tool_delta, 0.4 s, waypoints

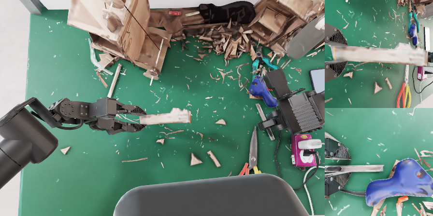R 338 855 122, 0 100 0, 94 0 33, 25. L -61 796 125, 76 64 1, 2 0 -100, 30. Camera 870, 0 98 20, 100 0 0

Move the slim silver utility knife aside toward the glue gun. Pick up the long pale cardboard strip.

R498493454501501501501 L501500500500500500470
